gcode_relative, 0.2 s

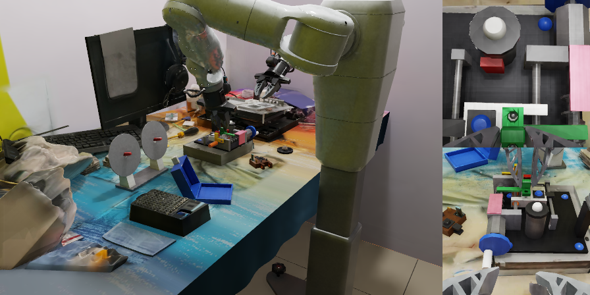R 385 -236 169, 4 83 -56, 100 -6 -1, 26. L 407 -16 100, 0 -34 -94, -100 1 0, 13. Camera -335 999 522, 55 -75 -36, -81 -59 -1

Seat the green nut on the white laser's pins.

T1 G91 G1 X0.0 Y0.0 Z0.0 A0.0 B0.0 C0.0 S26.1
T2 G91 G1 X0.2 Y1.0 Z-1.4 A0.0 B0.0 C0.0 S0.0
